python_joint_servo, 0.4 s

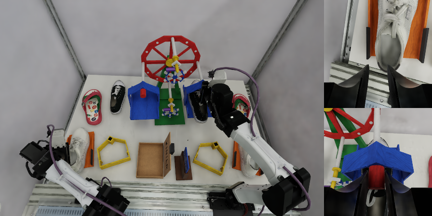R joints 27 77 70 -10 21 6, 407 -161 308, 96 9 -27, 9 -100 0, 26. L joints 61 46 40 -53 20 44, 124 460 126, 55 26 -80, 25 -96 -14, 28. Camera -127 33 931, 57 0 -82, 3 -100 3
right.servo_j([0.465, 1.347, 1.227, -0.171, 0.374, 0.113])
right.gripper.move(0.026)
left.servo_j([1.068, 0.800, 0.705, -0.928, 0.351, 0.774])
left.gripper.move(0.028)

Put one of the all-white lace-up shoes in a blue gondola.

right.gripper.move(0.000)
left.servo_j([1.059, 0.822, 0.622, -0.819, 0.341, 0.757])
